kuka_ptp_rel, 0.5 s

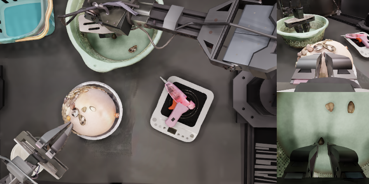R joints -22 36 -14 -1 68 64, 182 -4 30, -1 2 -100, 9 -100 -2, 16. L joints -46 14 32 75 80 -133, -84 95 154, 72 -63 -28, -66 -75 0, 2. Camera 22 -132 689, -3 8 -100, 0 -100 -8

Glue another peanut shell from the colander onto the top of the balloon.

R: PTP_REL {A1 0.15, A2 0.42, A3 1.40, A4 -0.04, A5 -1.82, A6 -0.01}
R: GRIP(30.3)
L: GRIP(2.8)
